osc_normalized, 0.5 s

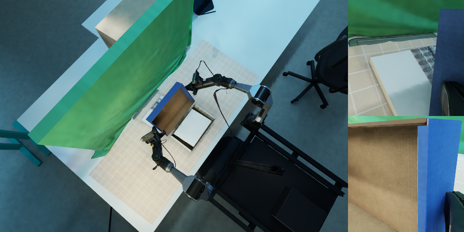R 515 -133 178, 64 59 -50, 47 -81 -35, 0. L 504 206 166, 67 -53 -52, -38 -85 37, 0. Camera 319 238 1218, 13 -16 -98, -78 -63 0

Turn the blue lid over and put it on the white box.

[0.003, 0.002, -0.010, 0.000, 0.000, 0.000, 1.00, 0.002, -0.001, -0.013, -0.002, -0.001, -0.001, 1.00]
